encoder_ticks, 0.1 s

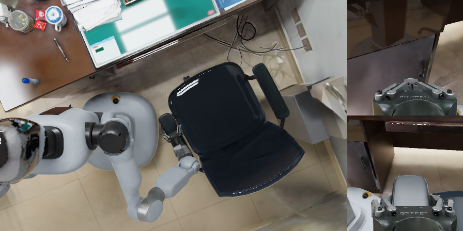R joints -135 75 63 84 14 37 -52, 0 -382 -59, 70 38 -61, 47 -88 0, 76. L joints 120 -68 -3 -83 -14 -30 -25, 93 201 -172, 80 -5 -60, -5 -100 1, 0. Camera 132 -467 1597, -6 3 -100, -1 -100 -3
513,2903,2759,3000,2207,2467,1456,76,3416,1273,2015,1108,1893,1707,1760,0

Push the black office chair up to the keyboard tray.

541,2902,2730,2996,2218,2482,1466,65,3416,1274,2015,1109,1893,1707,1760,0
